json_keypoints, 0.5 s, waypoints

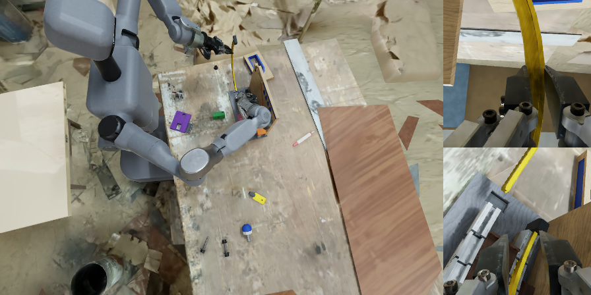R 556 38 123, -4 73 -68, 64 54 55, 26. L 497 241 232, 79 11 -60, -16 99 -3, 13. Camera 379 -507 1088, 3 26 -96, 100 -8 1
{"right": {"points": [560.6, -50.2, 204.3, 540.9, 25.2, 110.2, 570.2, 50.3, 135.4]}, "left": {"points": [402.3, 227.5, 303.8, 494.7, 257.2, 231.4, 500.2, 224.6, 232.6]}}

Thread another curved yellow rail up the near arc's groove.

{"right": {"points": [560.4, -50.1, 204.4, 540.6, 25.2, 110.1, 570.1, 50.4, 135.5]}, "left": {"points": [401.9, 231.3, 292.4, 495.9, 251.2, 219.8, 499.2, 231.5, 221.4]}}
